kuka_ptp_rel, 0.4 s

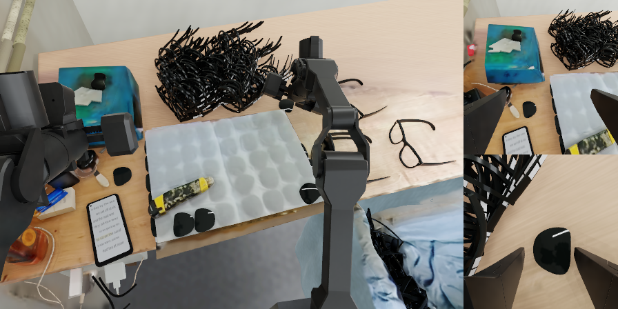R joints -9 145 127 -43 -8 17, 600 -262 31, 49 6 -87, -34 -90 -26, 51. L joints 0 69 73 -43 1 -1, 353 188 282, 78 -2 -63, -1 -100 2, 86. Camera 20 -23 676, 53 -6 -84, -12 -99 -1

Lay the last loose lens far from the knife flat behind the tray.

R: PTP_REL {A1 -0.11, A2 -13.06, A3 -9.11, A4 -6.28, A5 0.90, A6 1.96}
R: GRIP(54.2)
